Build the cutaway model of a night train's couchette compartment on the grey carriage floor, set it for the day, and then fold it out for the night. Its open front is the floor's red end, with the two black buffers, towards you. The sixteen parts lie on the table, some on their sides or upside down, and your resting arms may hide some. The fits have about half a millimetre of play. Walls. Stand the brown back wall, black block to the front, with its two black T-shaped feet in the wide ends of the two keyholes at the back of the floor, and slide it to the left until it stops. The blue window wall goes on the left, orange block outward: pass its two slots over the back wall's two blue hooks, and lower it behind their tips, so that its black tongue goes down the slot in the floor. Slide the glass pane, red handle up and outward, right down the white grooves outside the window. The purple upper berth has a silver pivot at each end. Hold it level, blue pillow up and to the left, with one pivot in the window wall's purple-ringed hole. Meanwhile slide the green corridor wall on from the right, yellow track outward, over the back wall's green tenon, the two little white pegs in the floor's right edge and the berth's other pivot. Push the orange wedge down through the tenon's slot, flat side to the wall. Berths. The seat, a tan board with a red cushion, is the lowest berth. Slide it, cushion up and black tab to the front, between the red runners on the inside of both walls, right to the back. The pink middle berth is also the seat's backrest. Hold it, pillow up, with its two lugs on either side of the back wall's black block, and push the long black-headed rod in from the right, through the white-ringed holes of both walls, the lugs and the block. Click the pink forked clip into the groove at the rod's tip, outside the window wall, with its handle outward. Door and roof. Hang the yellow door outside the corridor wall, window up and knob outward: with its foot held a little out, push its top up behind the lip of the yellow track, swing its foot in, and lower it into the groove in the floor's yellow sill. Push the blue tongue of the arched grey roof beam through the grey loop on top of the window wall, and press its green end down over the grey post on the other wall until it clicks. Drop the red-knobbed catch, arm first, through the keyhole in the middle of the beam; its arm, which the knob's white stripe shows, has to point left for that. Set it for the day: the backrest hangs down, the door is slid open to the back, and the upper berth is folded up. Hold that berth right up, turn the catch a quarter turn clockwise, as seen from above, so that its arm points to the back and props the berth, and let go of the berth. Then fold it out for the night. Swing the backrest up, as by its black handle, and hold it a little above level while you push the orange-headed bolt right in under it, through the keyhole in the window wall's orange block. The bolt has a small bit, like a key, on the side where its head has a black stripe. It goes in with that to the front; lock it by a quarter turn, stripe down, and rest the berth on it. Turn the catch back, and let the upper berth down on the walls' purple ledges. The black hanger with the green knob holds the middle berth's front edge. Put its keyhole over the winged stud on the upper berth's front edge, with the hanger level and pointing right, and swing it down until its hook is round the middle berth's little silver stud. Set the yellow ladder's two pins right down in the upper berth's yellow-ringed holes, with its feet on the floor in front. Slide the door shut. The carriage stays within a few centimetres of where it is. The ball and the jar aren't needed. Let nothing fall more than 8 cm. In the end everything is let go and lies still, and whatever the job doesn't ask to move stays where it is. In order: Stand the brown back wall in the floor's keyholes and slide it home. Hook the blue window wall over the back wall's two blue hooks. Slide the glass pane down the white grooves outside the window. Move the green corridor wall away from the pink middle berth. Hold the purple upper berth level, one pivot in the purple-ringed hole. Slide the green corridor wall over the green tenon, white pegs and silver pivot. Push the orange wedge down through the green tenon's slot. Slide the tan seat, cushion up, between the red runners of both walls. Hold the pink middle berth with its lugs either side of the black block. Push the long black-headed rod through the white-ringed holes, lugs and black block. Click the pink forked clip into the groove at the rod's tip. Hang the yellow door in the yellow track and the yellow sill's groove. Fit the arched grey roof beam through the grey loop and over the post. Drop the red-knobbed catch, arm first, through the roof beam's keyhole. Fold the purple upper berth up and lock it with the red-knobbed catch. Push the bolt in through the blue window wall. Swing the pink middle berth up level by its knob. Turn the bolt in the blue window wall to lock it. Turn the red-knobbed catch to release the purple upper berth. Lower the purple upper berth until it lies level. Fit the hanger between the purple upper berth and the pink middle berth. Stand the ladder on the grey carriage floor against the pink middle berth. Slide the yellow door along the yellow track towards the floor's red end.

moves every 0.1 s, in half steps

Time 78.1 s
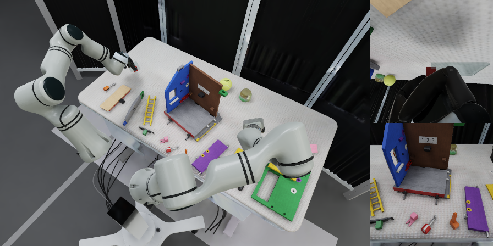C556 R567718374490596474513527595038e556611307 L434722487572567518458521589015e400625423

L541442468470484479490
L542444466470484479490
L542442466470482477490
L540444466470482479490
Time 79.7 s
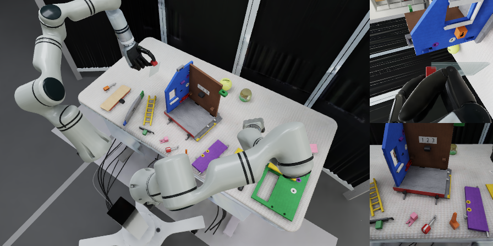C556 R567718374490596474513527595038e556611307 L466680452598521501479596519015e394610421

L542458444473500473490e481528504
L540460444471502473490
L535476451478500478490
L528492465485498486490
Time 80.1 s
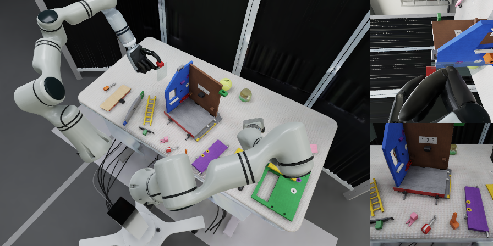C556 R567718374490596474513527595038e556611307 L474674442600505499496600503015e391615422

L523498472489500491490
L516498483493500493490
L513506487
L511510489
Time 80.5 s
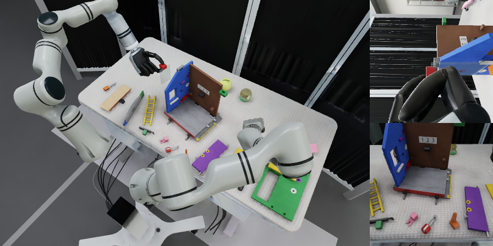C556 R567718374490596474513527595038e556611307 L477674439600501499499600499015e391617422

L511510487
L509512489498500498490
L509512489
L505508492
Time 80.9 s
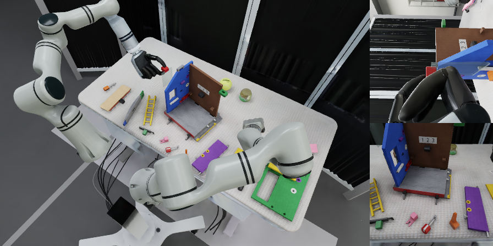C556 R567718374490596474513527595038e556611307 L479675437600499499501600498015e391618422

L505506494
L507508495
L505508494
L502506496
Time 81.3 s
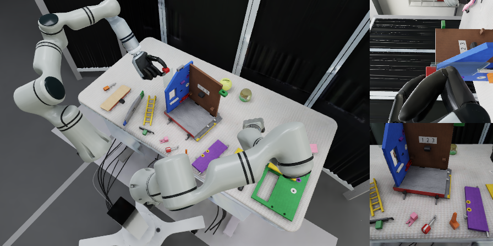C556 R567718374490596474513527595038e556611307 L480676436600499499501600498015e391618422

L500504498
L500504498
L500504498
L500504500
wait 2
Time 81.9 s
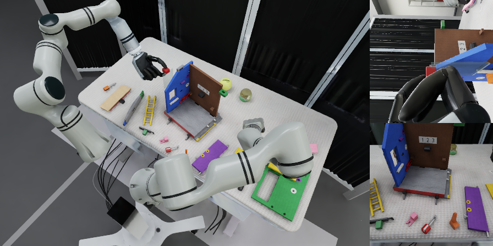C556 R567718374490596474513527595038e556611307 L480676436600499499501600498015e391618422

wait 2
L504504496498498500490
L507506493
L509508489500498500490
L509508491
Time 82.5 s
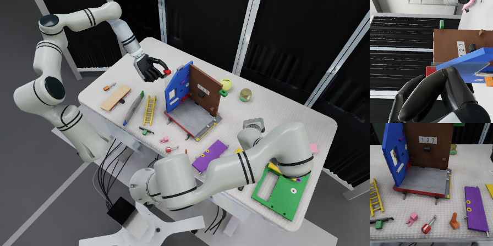C556 R567718374490596474513527595038e556611307 L481677434600500500500600497015e390619422

L507506493502498500490
L504506496
L502506496
L500506498
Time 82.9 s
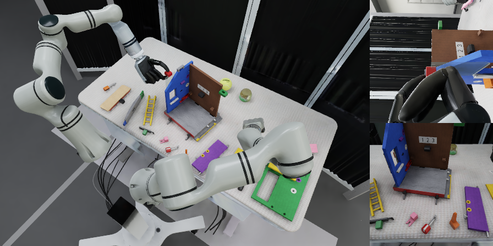C556 R567718374490596474513527595038e556611307 L482679434600500501500600498015e390619422

L500508498
L500510498
L500512498
L500514498500498500490
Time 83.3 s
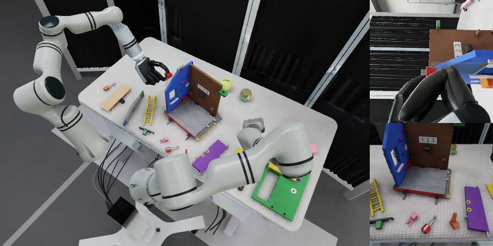C556 R567718374490596474513527595038e556611307 L482681434600500502500600498015e390620422

L500516498502498502490
L502514498
L502512498
L502514498
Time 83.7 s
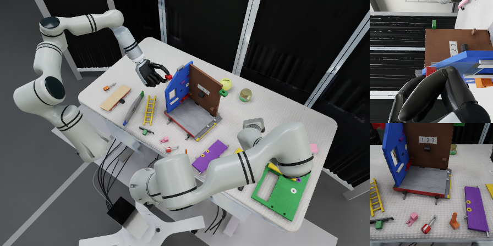C556 R567718374490596474513527595038e556611307 L482684433600501502499600499015e390621422

L502512498502502500490
L500512498
L500512500
L500514500
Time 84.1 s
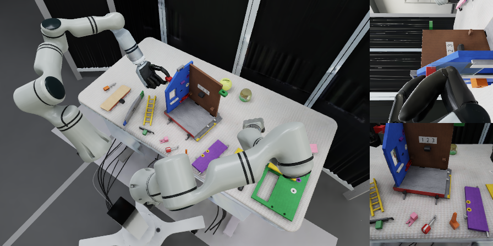C556 R567718374490596474513527595038e556611307 L482686433600501502499600500015e390622422

L500514500
L500514500
L500512500
L500512500
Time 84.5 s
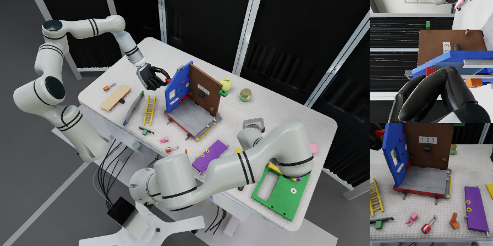C556 R567718374490596474513527595038e556611307 L482689433600501502499600500015e390624422

L500514500
L500514500
L502514500
L502514500
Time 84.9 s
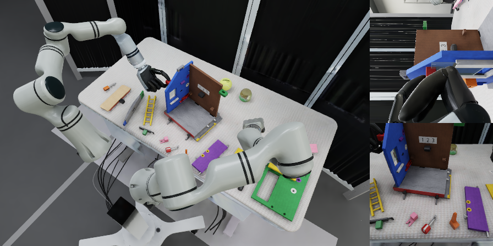C556 R567718374490596474513527595038e556611307 L482692433600501502499600500015e391625422

L500512500
L500512500
L500514500
L500514500
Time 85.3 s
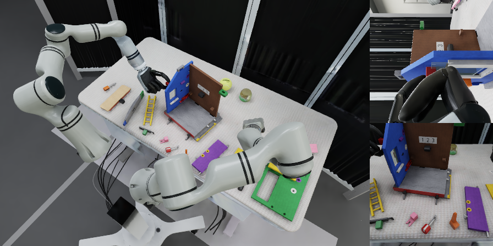C556 R567718374490596474513527595038e556611307 L482694433600501502499600500015e391627422

L500512500
L502512500
L502512500
L500512500
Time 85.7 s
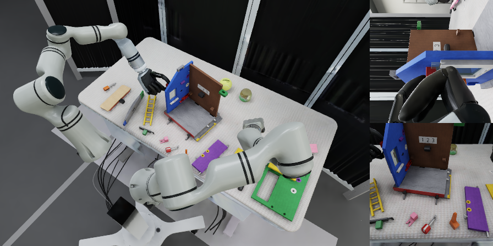C556 R567718374490596474513527595038e556611307 L482697433600501501499600500015e391628422

L500508500
L500500500
hold
L498500500
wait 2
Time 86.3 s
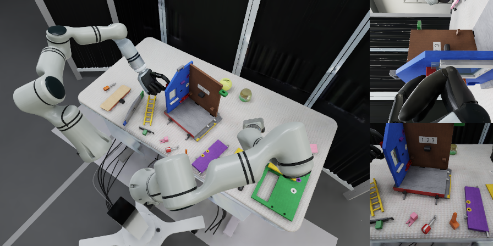C556 R567718374490596474513527595038e556611307 L482697433600501502499600499015e391628422

hold
L500500500500500500520
L500500500500500500520
L500500500500500500513
hold
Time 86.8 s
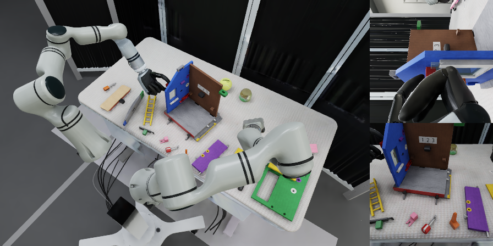C556 R567718374490596474513527595038e557611307 L482697433600501502499600500023e391628422

hold
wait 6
R509504489500502496500 L491498505
R516506478501504492500 L485498509
R532512461501510486500 L472500515
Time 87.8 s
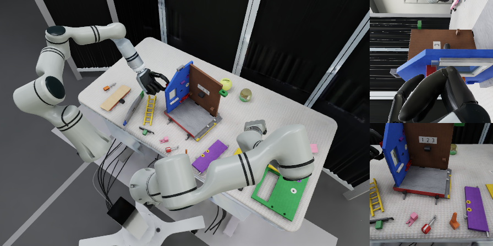C556 R570718371493597475516526595038e557612306 L480697434600501501499600499023e390628422

R543514452504512482500 L464498519
R536512459501510486500 L468498515
R540508462502512484500 L469492505
R550506461504514480500 L464488494
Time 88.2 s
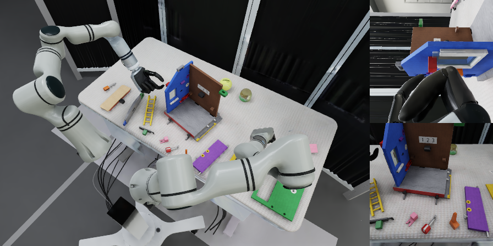C556 R579720363503597477527521594038e558617302 L474696435600501502499600499023e385628421

R555510455504514480500 L462488494
R554508459504514478500 L469488493
R559506458504516476500 L475488489
R556508459504516478500 L479488490
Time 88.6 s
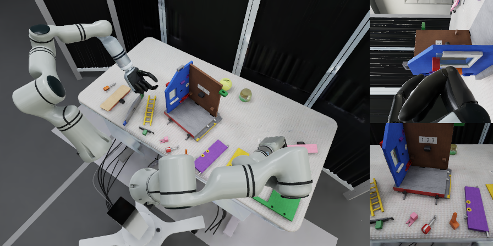C556 R590721355516597480540513591038e559624299 L468694433600501501499600499023e379625419

R556506459502514480500 L488492497
R550504465502514480500 L496496502
R543502470504512482500
R530502479503508488500 L498498502
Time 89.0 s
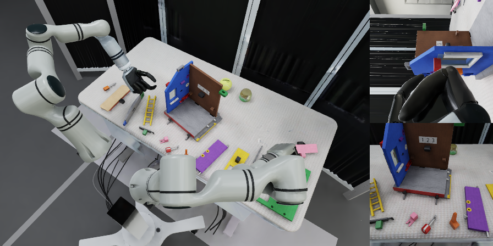C556 R600722348526594480549505587038e559631298 L467693432600501501499600499023e378624418

R526506482501506490500
R521508486501506492500
R515510487501506494500
R513506489501504494500
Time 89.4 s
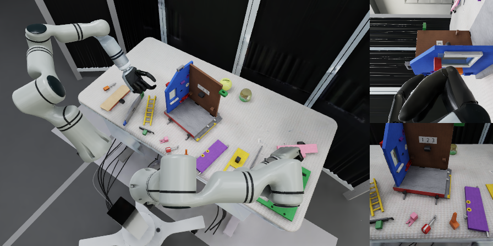C556 R604723346530593479553502585038e559635297 L466693432600501502499600499023e378624418

R511506491500502496500
R509504495
R504508496500502498500
R502514498
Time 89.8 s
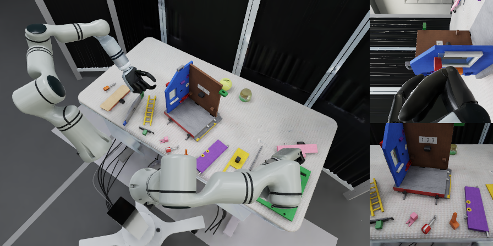C556 R606724345532592479554500584039e559637297 L466693432600501502499600499023e378624418

R500516496
R500510496
R500506498
hold
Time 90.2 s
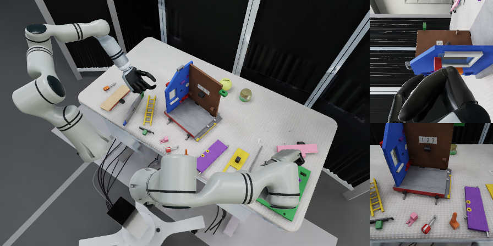C556 R606725344532592479554500584039e558639297 L466693432600501502499600499023e378624418

hold
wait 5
R500514498
R502524498
R500528498
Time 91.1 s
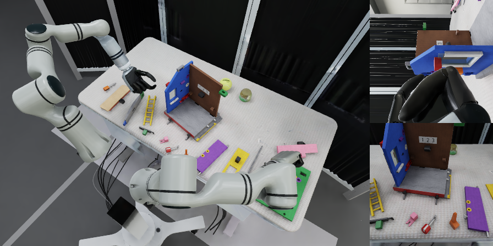C556 R607729344532592479554500584039e558642298 L466693432600501502499600499024e378624418

R500516500
R500512498
R502512498
R500514498
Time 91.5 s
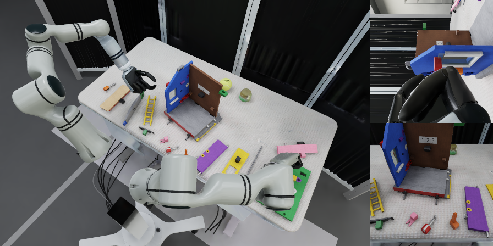C556 R607732344532592479554500584039e557644298 L466693432600501502499600499024e378624418

R500514500
R500514500
R500514500
R500508500
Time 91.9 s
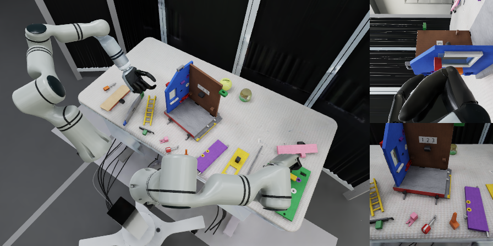C556 R607734344532592479554500584039e557646298 L466693432600501502499600499024e378624418

hold
hold
R500500500502500500460
R500500500502500500460
